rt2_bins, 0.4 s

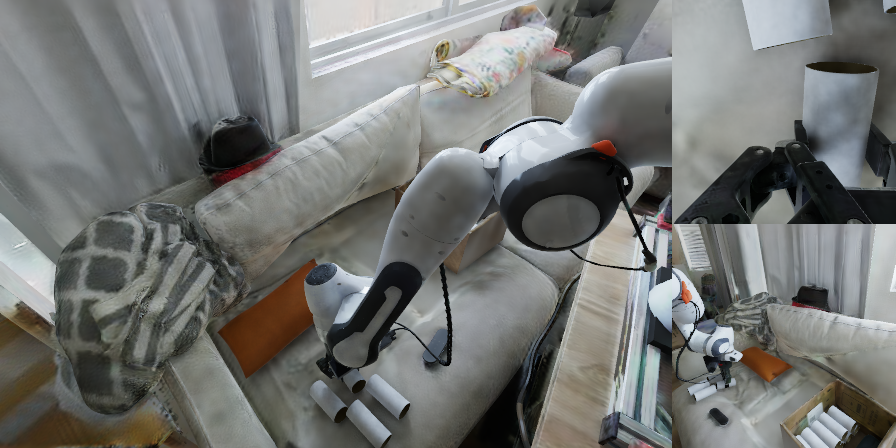R 495 289 205, -22 8 -97, 35 94 -1, 43. Camera 275 543 1071, 47 -54 -70, -79 -61 -6

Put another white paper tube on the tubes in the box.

0 135 99 195 123 128 111 244
